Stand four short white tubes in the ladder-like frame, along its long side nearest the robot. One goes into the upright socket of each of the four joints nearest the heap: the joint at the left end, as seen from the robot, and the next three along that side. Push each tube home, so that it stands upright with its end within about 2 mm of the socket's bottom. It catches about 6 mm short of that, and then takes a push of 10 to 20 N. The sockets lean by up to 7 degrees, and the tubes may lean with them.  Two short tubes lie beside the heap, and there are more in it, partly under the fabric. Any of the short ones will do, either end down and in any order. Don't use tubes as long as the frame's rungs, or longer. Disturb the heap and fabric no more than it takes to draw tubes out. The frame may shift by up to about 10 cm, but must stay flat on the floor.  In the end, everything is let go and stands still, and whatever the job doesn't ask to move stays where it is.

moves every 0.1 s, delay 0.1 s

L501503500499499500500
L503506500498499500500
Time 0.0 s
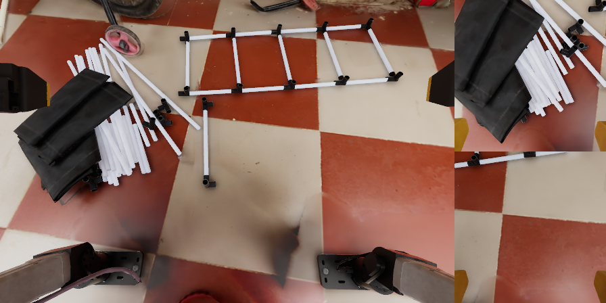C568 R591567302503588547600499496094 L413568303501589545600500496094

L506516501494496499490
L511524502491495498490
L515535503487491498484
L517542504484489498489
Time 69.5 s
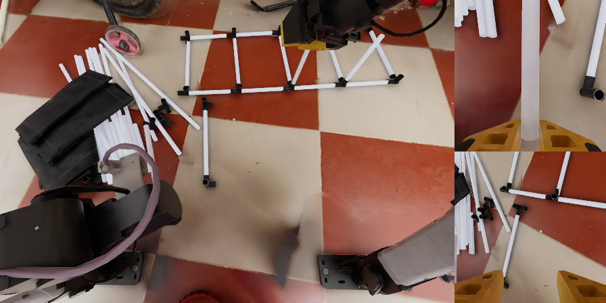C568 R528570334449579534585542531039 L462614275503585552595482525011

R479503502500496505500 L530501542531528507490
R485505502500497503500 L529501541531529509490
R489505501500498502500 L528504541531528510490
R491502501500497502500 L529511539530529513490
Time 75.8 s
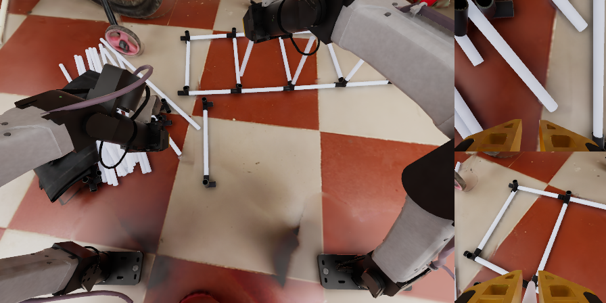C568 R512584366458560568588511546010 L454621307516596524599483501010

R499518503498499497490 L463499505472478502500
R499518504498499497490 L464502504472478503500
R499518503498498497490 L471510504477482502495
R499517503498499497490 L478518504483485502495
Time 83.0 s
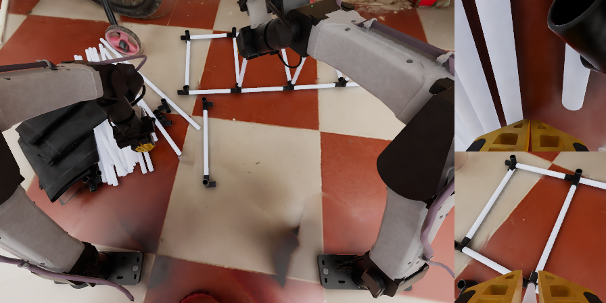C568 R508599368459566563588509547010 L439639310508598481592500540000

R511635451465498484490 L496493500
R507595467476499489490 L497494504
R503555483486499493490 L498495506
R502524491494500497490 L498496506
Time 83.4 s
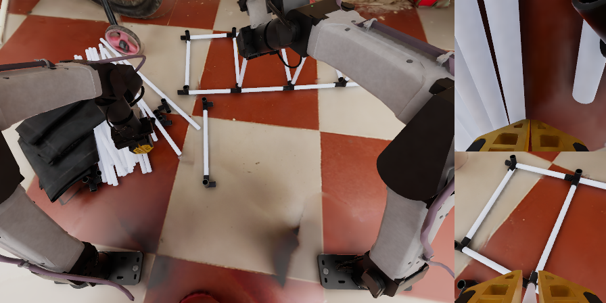C568 R508599368459566563588509547010 L439638308507597479592502539000

R501493498501500500490 L498497505
R501497497 L499497505
R501498496 L499498504
R501499496 L499499502
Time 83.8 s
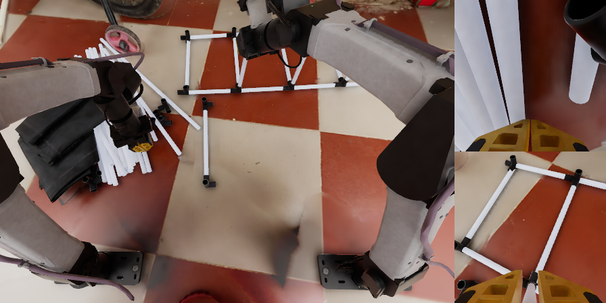C568 R508598368459566563588509547010 L438637309508598479592501540000

R501499496
R501499496
R501498496
R501499496
R501498497
R501499497
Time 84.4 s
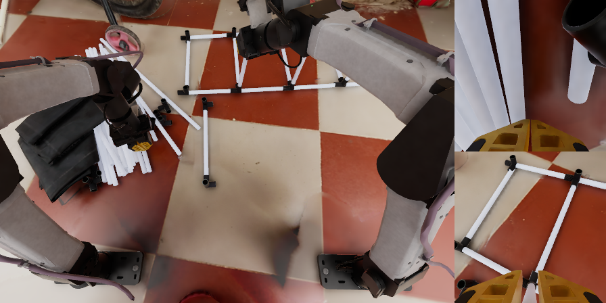C568 R509598368459566563588509547010 L438637310508598480592501540000

R500498497
R500499497
R500499498
R500499498
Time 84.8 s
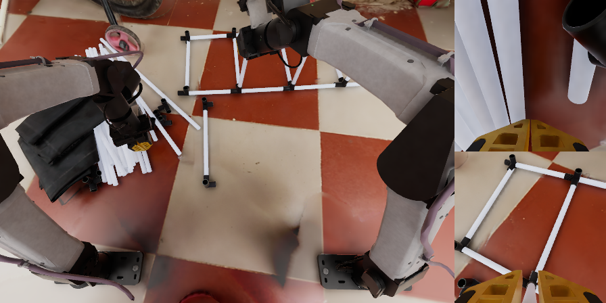C568 R509599368459567562588509547010 L438637310508598480592501540000

R500498498
R500498499
hold
hold
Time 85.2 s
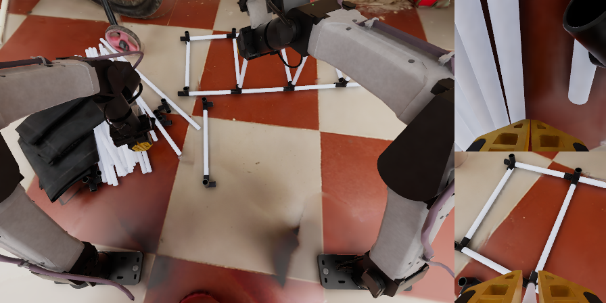C568 R509599367459567562588509547010 L438637310508598480592501540000

hold
R500498499500500500530 L500497499
R499497500500500500530 L500493498
R499495500501500500521 L497492497
R499492502 L493491497
R500490502 L491492497500500500500
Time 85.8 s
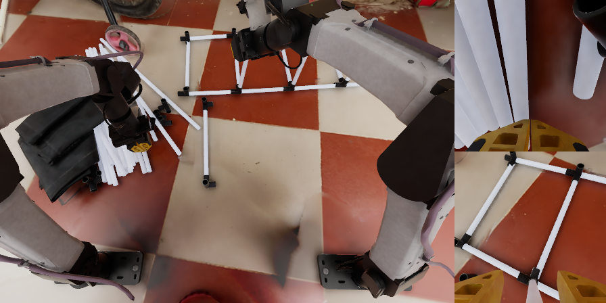C568 R508599366460568561587510548039 L437636308508597478592502540000

R501489502 L491493497
R503486500 L495496499500501499500
R504483498 L497498500
R509478490
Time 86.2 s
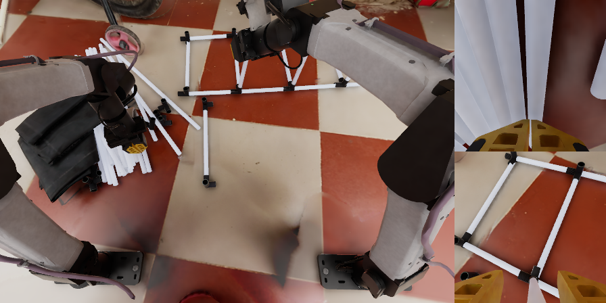C568 R508598366460568561587510548039 L435636307508597475592503540000

R514478483
R521479471
R525480464
R528483459
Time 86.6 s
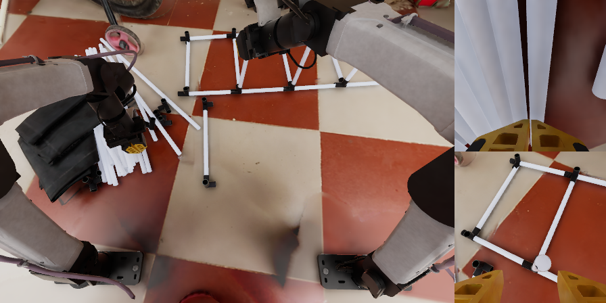C568 R512591358459567562587509548039 L435636307508597475592502539000

R529485457
R525490463
R521494470
R516500482
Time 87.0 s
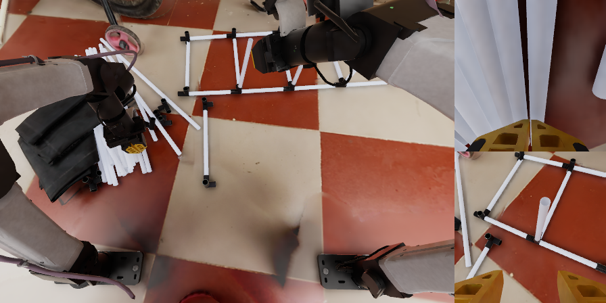C568 R520584342459566563587509549039 L435636307508597475592502539000

R512505489
R509507497
R507508501
R506507503
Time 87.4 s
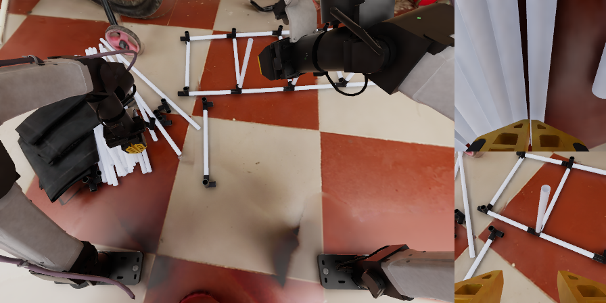C568 R522582337458566563587508549039 L435636307508597476592502539000

R506507503
R506507503
R505506503
R502504502
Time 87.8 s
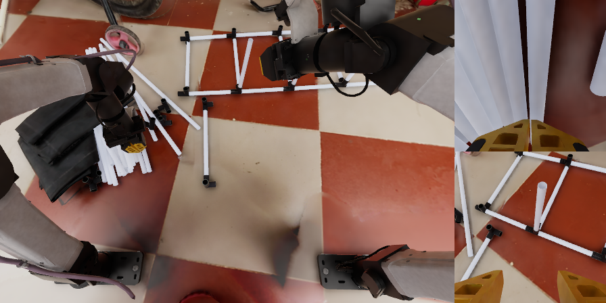C568 R523583338459566563587508548039 L435635307508597476592502539000

R500503502
R499502502
R500502502
R500502502
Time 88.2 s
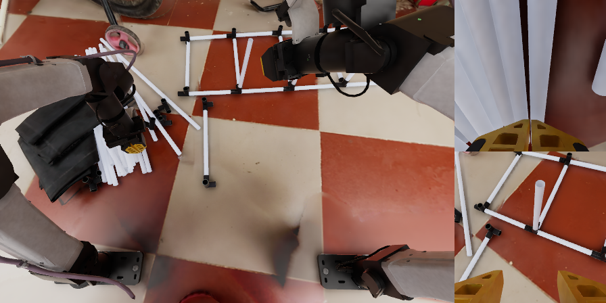C568 R523583338459566563587509548039 L435635307508597476592502539000

R500502502
R499502501
R499502501
R499502501
R499502501
R499502501
R499502501
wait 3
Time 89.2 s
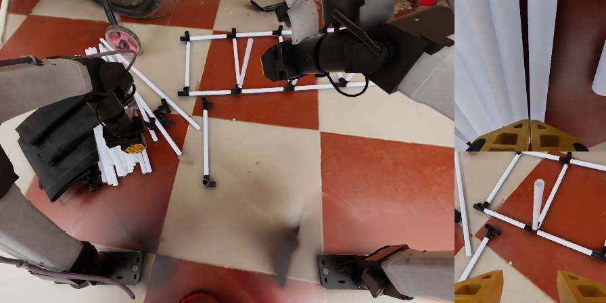C568 R523584338459567562587509548039 L435635307508597476592502539000

hold
L500504500499500501500
L500508500498500501500
L501510500
L502511500
L502511499497500501500
L503510498496500501500
L507510499497500501514
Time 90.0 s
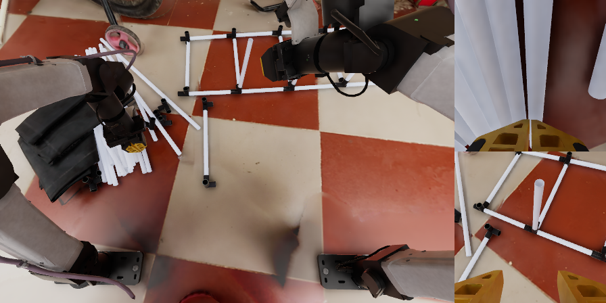C568 R523584338459567562587509548039 L435636308508597477592501539000

L510510501499500501506
L512510502
L515510501499499501500
L514509501499499501500
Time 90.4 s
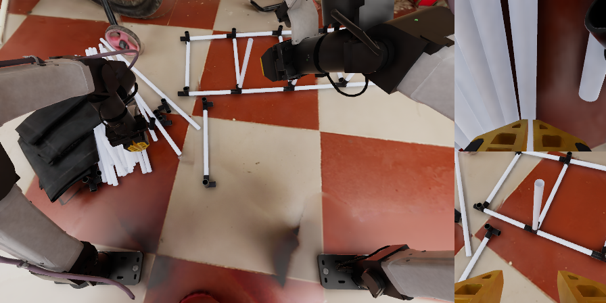C568 R523584338459567562587509548039 L436636309508597479592501539002

L514509501499499501505
L510505499499499501505
L507502499
L505498498500498501500
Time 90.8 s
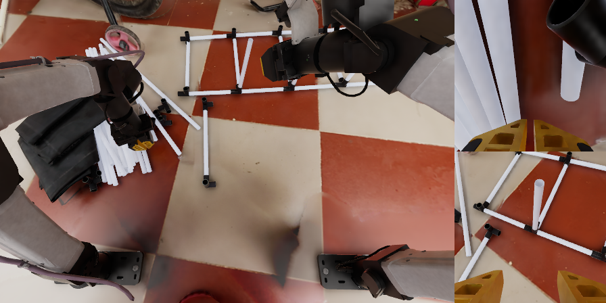C568 R523584338459567562587509548039 L439636310508598481592500539004

L505493499
L503493498501499500518
L501494498500500500518
L500499497498500500508
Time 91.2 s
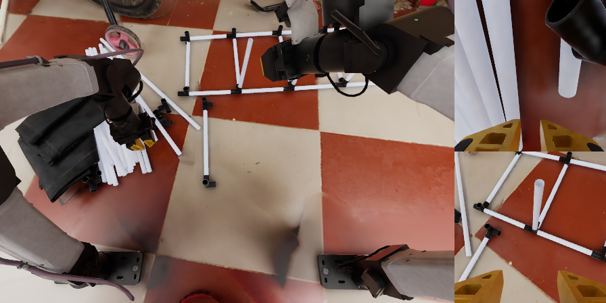C568 R523584338459567562587509548039 L439635310508598483592499540017

L500503496497500501500
L501504497
L501504497
L501504497
L501504497
L501504497
L501503497
L500503498
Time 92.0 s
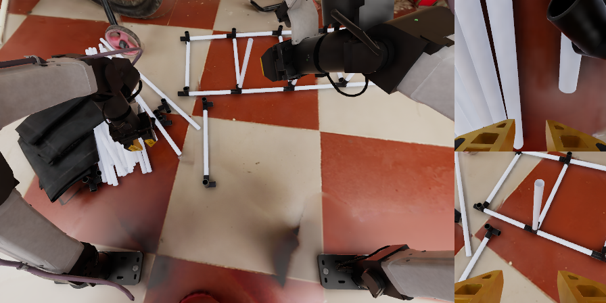C568 R523584338459567562587509548039 L439634310508598482592500540021

L500504499
L500504500
L500503500
hold
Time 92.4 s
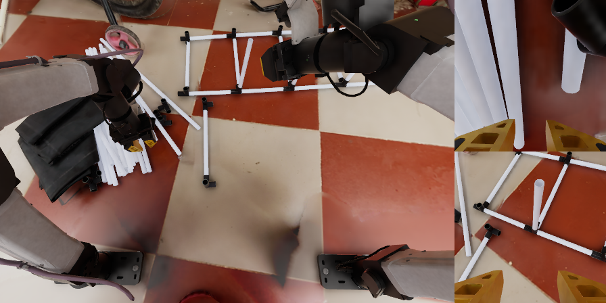C568 R523584338459567562587509548039 L439635309508598481592500540021

hold
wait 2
L500501501500500500508
L501502501500500500508
L501506500498500500500
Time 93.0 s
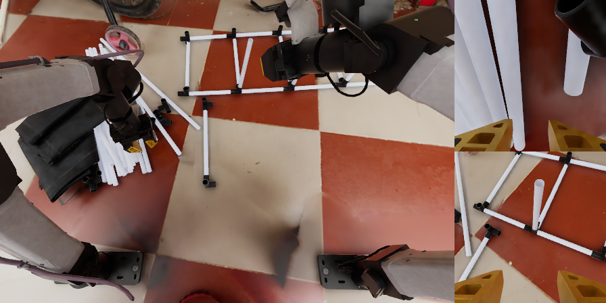C568 R523584338459567562587509548039 L439636309507598480592501540027

L500510500497500500500
L500511499497500500500
L500509500498500500500
L501508500
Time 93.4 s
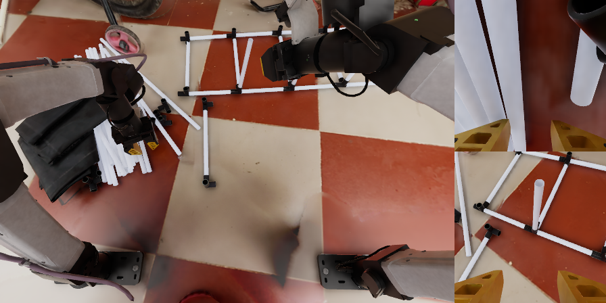C568 R523584338459567562587509548039 L439638309507597477592503540029

L501508500
L502506501
L502504501
L502503502500500499483
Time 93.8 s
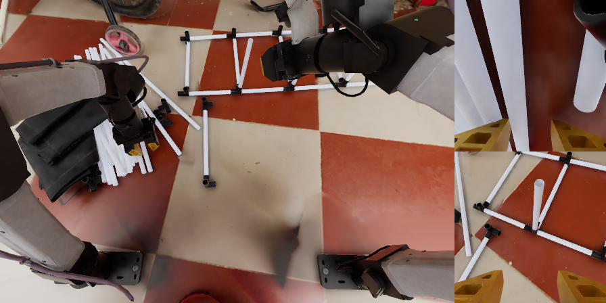C568 R523584338459567562587509548039 L439639308506597476592504540029

L503502502500500499483
L504500503502500499479
L505497504503500499487
L505493505504500499490
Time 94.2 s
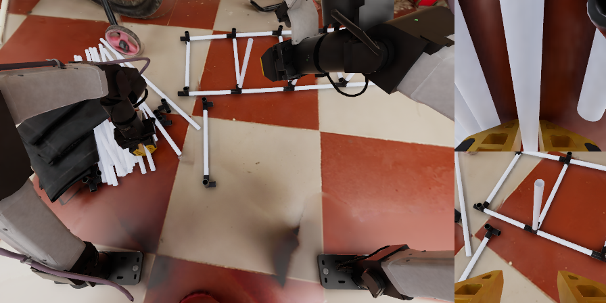C568 R523584338459567562587509548039 L439640308506596474591505540011

L505490506505500499490
L505486507507500499490
L505482507508500498490
L505481507508500498490
L504480505507500498490
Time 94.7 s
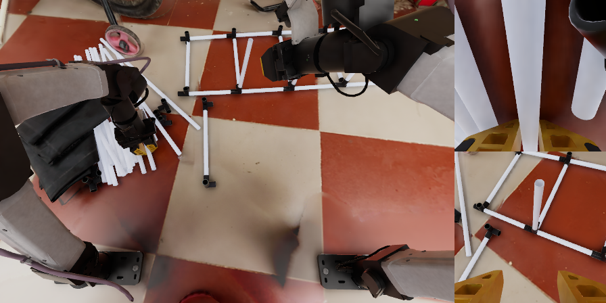C568 R523584338459567562587509548039 L439640308506597476591504540011

L503482504506500498490
L503484504506500498490
L503485505505500499490
L503486504505500499490
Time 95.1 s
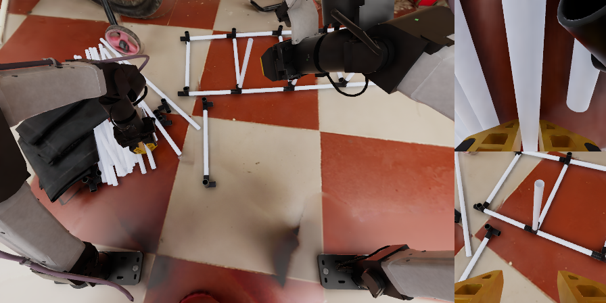C568 R523584338459567562587509548039 L439639309507597477591503540011

L503486505505500499490
L503486505505500498490
L503487504505500499490
L502491503503500499490
L501496501
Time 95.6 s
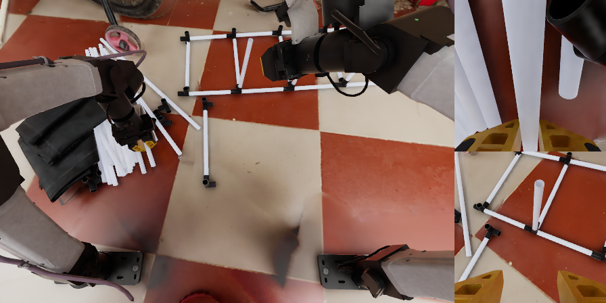C568 R523584338459567562587509548039 L440636310507598481591501541011

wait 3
L498497500
L497493499
L495483501503501501490
L494474505506501502490
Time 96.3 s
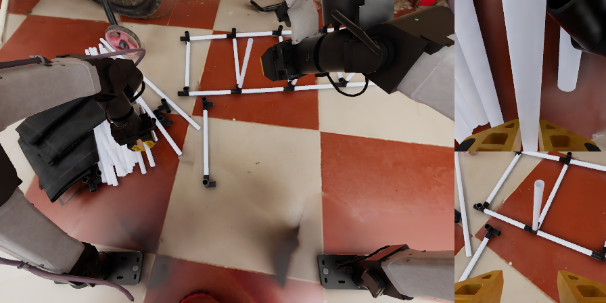C568 R523584338459567562587509548039 L440634309507598481591501540011

L497464513512502503490
L499460520516503504490
L506464527522510502490
L513468532526516500490
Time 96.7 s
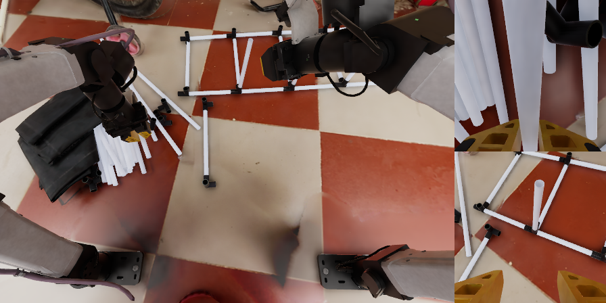C568 R523584338459567562587509548039 L440623313506600494592497539011

L518474536529522499490
L520478535529526499490
L520484531528528499490
L519490527526529500490
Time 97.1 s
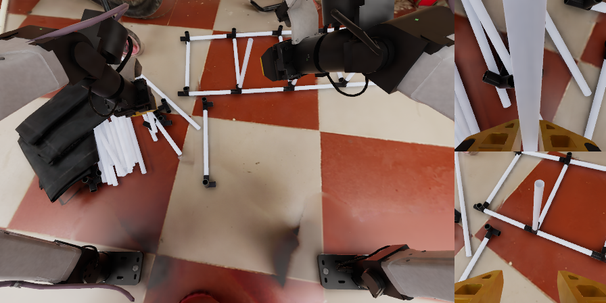C568 R523584338459567562587509548039 L448612329513594530597482516011

L521494526526529501490
L523496526527530500490
L525498525528530500490
L525500524528530501490
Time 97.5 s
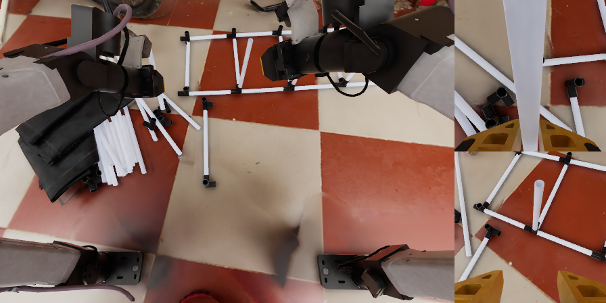C568 R523584338459567562587509548039 L454606343526577559597480484011

L523503523528529501490
L523508524527528502490
L520521523523526502490
L517532521520524503490
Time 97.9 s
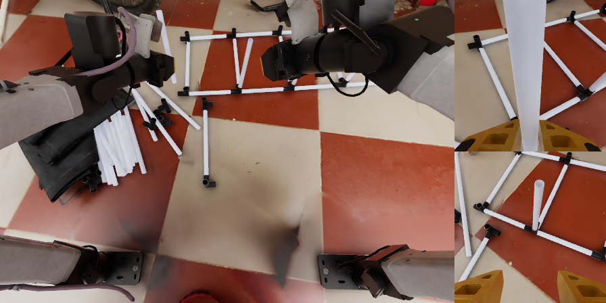C568 R523584338459567562587509548039 L464596355546546576588491453011

L512537514514520503490
L510537508510516503490
L505542502504511503490
L500547499500508503490
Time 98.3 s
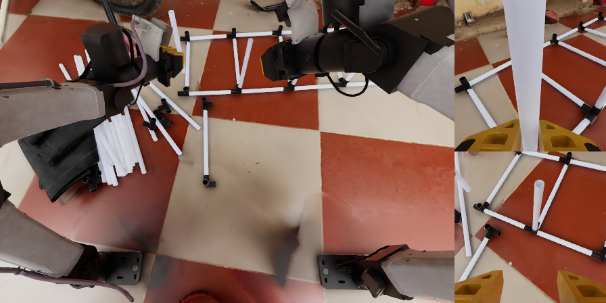C568 R523584338459567562587509548039 L468599362558530576579503438011

L496548496497505503490
L494544496496503503490
L494535496496502503490
L495528496497502502490
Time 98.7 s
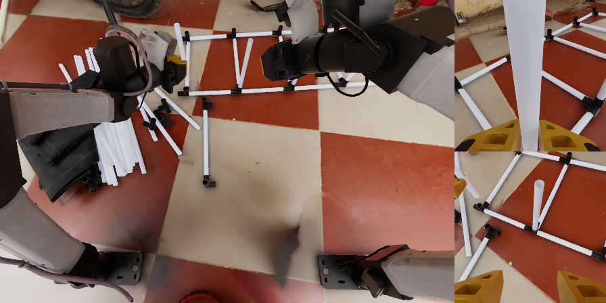C568 R523584338459567562587509548039 L469606363562528573575505434011

L494525496497502502490
L494525496496501502490
L494526496496501502490
L494526496496501502490
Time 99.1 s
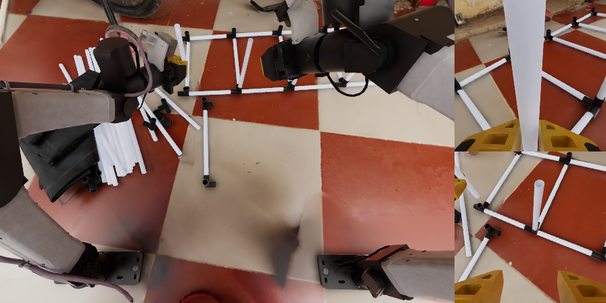C568 R523584338459567562587509548039 L469607362562528573575506434011

L495522497496501502490
L497512498
L500502499
hold
